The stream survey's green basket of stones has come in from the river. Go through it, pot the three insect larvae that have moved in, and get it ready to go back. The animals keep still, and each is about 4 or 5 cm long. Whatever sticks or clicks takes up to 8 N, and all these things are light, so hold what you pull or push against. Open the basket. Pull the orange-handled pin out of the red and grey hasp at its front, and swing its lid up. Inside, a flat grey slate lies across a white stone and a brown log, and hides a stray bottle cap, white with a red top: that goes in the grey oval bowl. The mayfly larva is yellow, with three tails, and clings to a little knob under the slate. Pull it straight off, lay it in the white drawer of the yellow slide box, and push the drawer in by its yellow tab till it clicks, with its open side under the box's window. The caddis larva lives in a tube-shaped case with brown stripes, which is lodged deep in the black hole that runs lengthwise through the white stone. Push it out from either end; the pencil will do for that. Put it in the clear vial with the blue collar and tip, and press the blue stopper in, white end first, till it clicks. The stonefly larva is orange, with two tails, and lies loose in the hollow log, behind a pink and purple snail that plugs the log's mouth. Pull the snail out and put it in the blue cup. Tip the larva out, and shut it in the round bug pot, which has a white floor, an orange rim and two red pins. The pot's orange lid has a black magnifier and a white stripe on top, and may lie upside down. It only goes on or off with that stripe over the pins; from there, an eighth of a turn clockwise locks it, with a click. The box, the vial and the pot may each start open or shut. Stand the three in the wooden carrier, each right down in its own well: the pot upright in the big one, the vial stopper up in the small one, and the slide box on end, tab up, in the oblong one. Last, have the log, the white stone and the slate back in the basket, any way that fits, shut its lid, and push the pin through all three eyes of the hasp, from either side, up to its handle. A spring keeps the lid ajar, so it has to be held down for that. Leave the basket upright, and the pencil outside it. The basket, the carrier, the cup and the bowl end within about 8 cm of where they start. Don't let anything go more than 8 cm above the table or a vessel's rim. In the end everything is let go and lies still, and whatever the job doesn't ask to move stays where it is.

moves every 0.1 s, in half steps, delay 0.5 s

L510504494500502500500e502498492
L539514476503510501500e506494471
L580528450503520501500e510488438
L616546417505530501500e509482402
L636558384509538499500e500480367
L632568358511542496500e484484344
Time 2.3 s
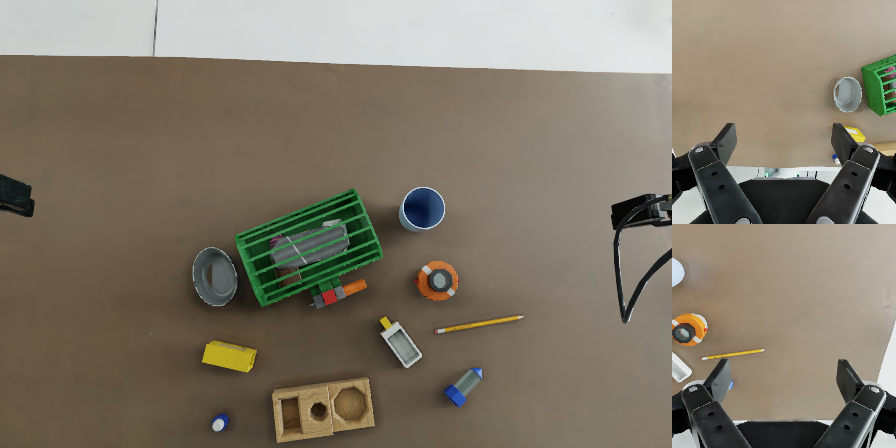C580 R606639273507600497600493503088e600581155 L402633276498600495600502499087e398582161

L610572348513540495500e465490339
L578568358511536491500e455496354
L546554389509528492500e455502385
L519534430508518493500e466504423
L505516465506510494500
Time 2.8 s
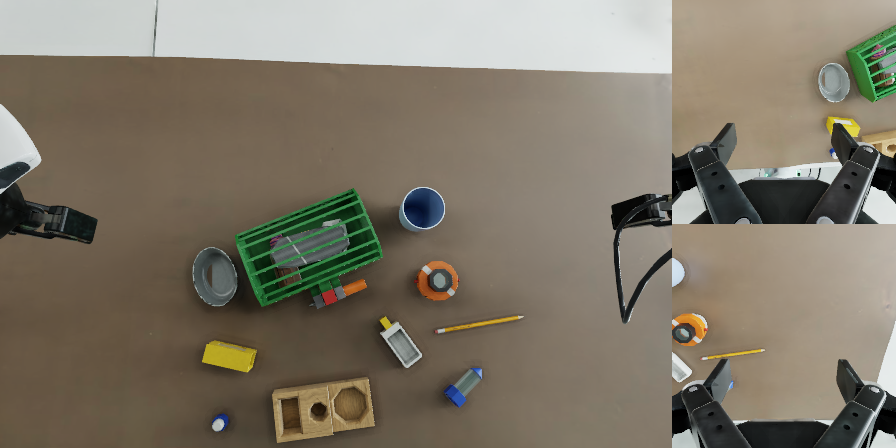C580 R606639273507600497600493503088e600581155 L420640267497600494599502485087e399581154

L498504485506506494500
L500500496504504495500
L501498497504504495500
L502498496504504495500
L502498496504504495500
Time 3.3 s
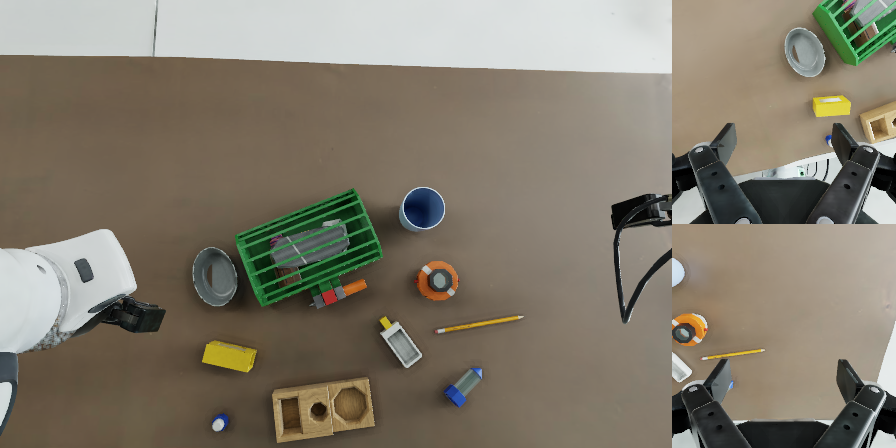C580 R606639273507600497600493503088e600581155 L434650247497600498595502468087e396579136

L502498496504504495500
L504498495504504495500
L504498495504504495500
L503498493504504495500
L502498492502504496500
L502496492
L502496492
L502496492
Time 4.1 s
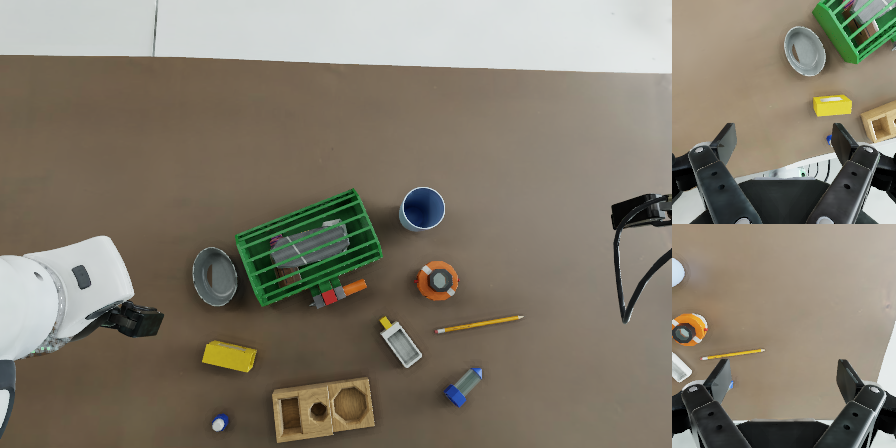C580 R606639273507600497600493503088e600581155 L433651247498600499595502468087e395579134

R478514494500484504493 L520506490506518499495
R457530491502470511494 L535514488512534500495
R437544484502456515487 L548522487514546503492
R427550479504450519494 L552528485516550507500
R424550471505448520494 L549528485517552513500
R424546466507448519500 L547528488518552515500
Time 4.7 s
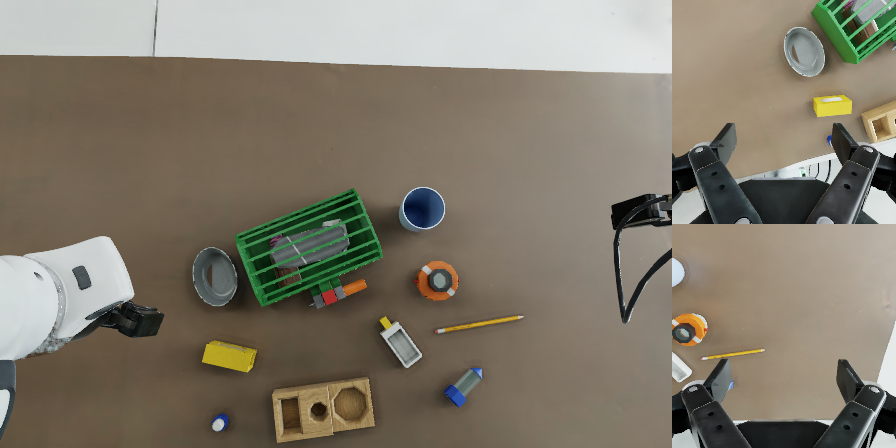C580 R606639273507600497600493504088e600581155 L433651247498600499594502466087e395579134

R425542463510448520490 L545528489518554515491
R425542463510448520490 L544526492518554515491
R425542463511448519487 L544526492517554518491
R426544462511448519500 L544526492517554518500
R425544463513448518500 L546524491516554519492
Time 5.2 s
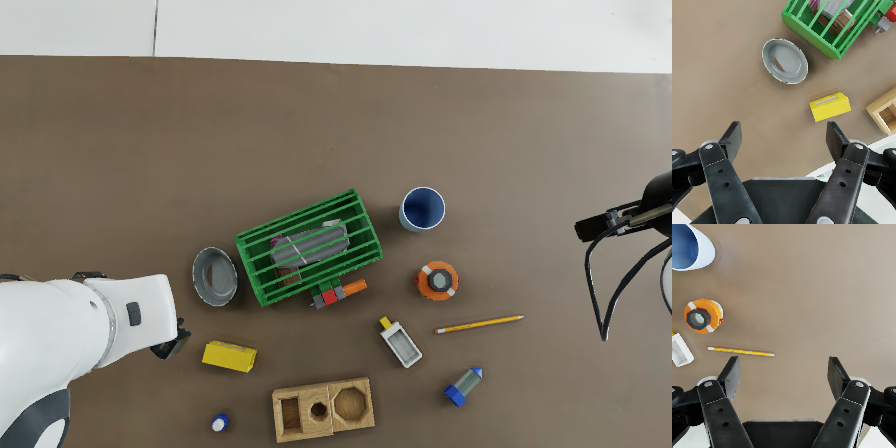C580 R595648273499600498596502530075e599580154 L443656246497600506581506442078e394580133

R426544465514448520500 L547524493514554520492
R426544465516450519487 L546526496515552521492
R426542465516450519487 L547526497513552522500
R427542464517450518488 L551530500513552522492
R426542465520450518500 L553532503513552525492
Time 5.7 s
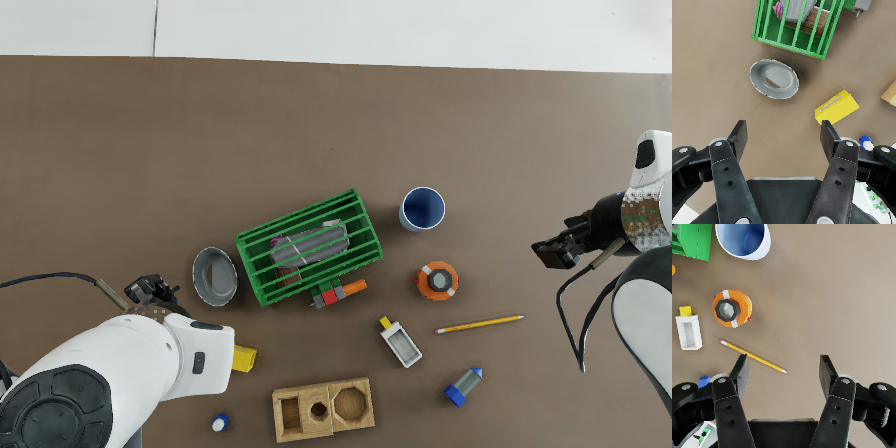C580 R582657269488599500580510559062e598579149 L453661244493598517556518419069e394580132

R427540467520450518491 L557534506511552526491
R428540466522450517491 L559534505511552526500
R428540466522452517488 L560534506509552527493
R429540468524452516500 L560534506509550527493
R429540468524452516500 L560534506507550528492
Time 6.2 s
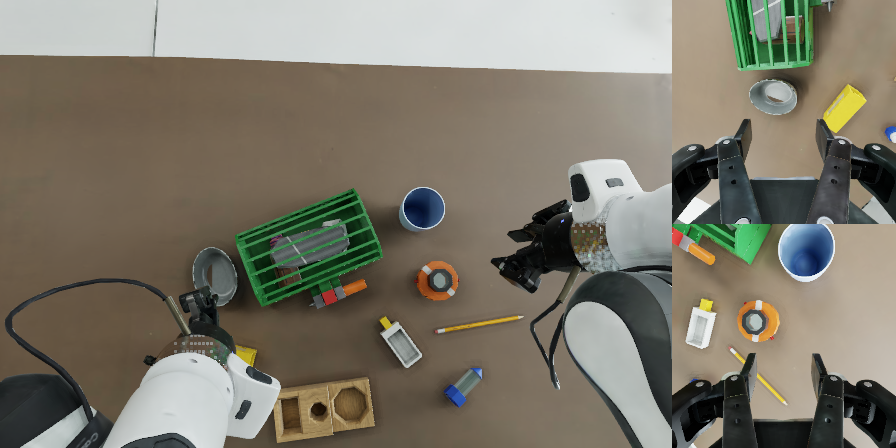C580 R568666266477597502556512582049e598579147 L462666241489595528524530408058e395580132

R429540468526452517500 L562534507509550530500
R429540470526454517500 L562534507507548531500
R430542472528454516500 L565532508507548531500
R431542474527456514500 L569530510505548532500
R433542477527458514500 L572528511505548532500
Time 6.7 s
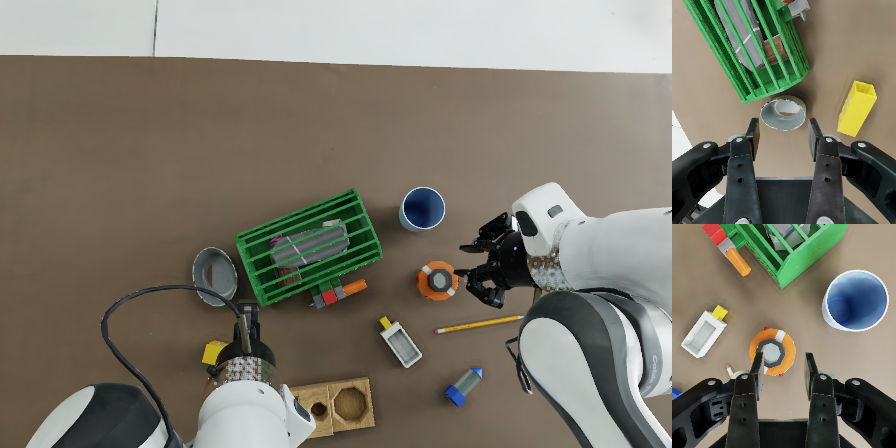C580 R554675263466594504527506596037e597579146 L472671240485591538489537408047e398579135

R438542481526462512500 L573528513506546534500
R442540485525464511500 L573528513504544535500
R445538486523468512500 L570528512505544536500
R446536488522468510500 L569528510505542539500
R446536488522470510500 L564526510504538537500
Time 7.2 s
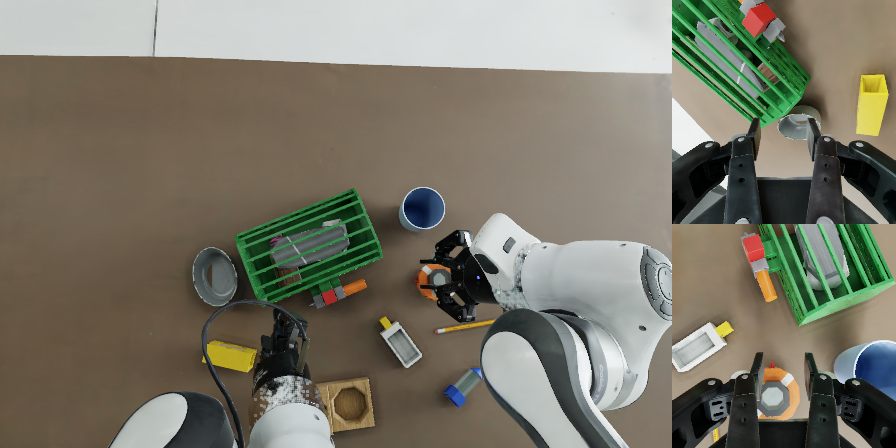C580 R541683258455589506497492600037e596579146 L481678238481586547455535418045e404580140

R446536488524470509500 L562524510504536537500
R445548493520476509500 L558520512503532533500
R447554497515482505500 L552516513504526530500
R458550500509490504500 L541512515503520524500
R472534503507494503500 L541512515503520524500
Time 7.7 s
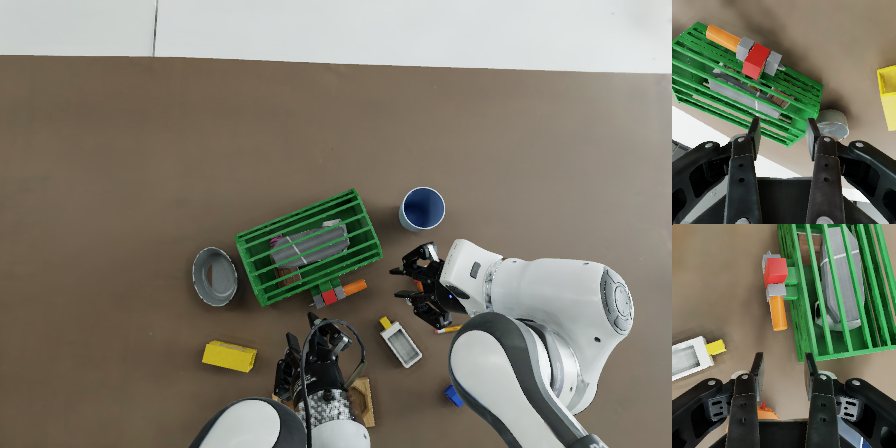C580 R530690255447585507476477594037e594580150 L492683237479580556427525436045e411581147

R481514507504498502500 L541512515504522526500
R487498510 L536508513503516521500
R490492511 L527514519503510517500
R491492508 L520516525503506512500
R492494507 L513516530503504510500
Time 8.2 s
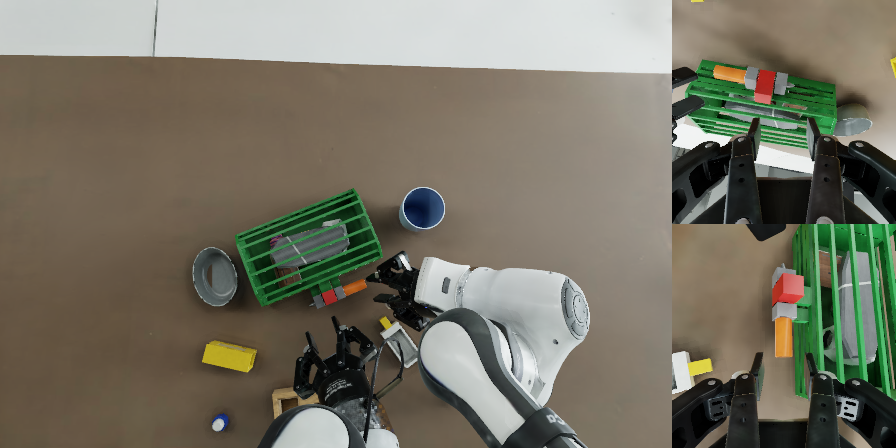C580 R522699253444582508465468588037e591581155 L500687236476575561413511452045e417583154

R491494505 L511516531502504508500
R491494505 L510514532503502505500
R491494505 L510512532503502505500
R493496504 L510512532503502505500
R493496504 L510510529
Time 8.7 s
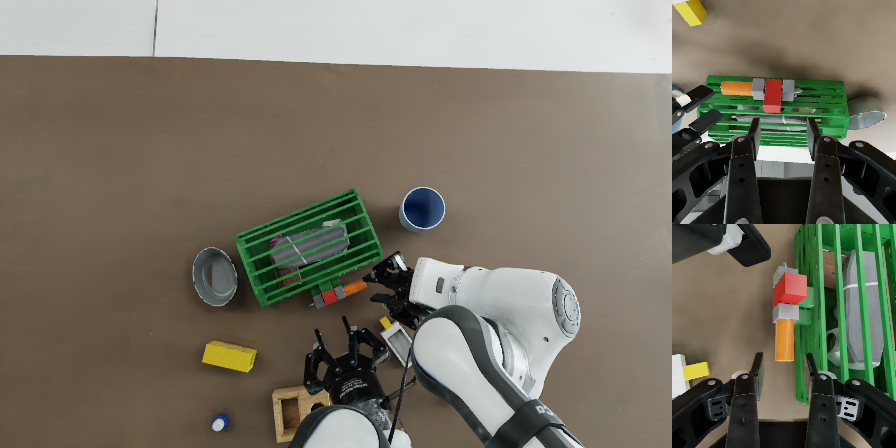C580 R521700253443582507465468588037e590582157 L503690237475573564408503460045e421585157

R493496504 L511506526
R493496504 L512502523
R495496503 L513500522
R495496503 L512498521
R495498503 L511500519
